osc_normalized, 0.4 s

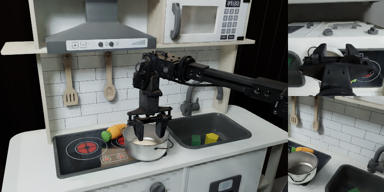R 233 113 110, 0 0 -100, 8 100 0, 41. Camera -194 333 385, 84 -40 -37, -42 -91 3

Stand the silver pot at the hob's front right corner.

[-0.086, -0.025, 0.021, 0.000, 0.000, 0.000, -0.51]
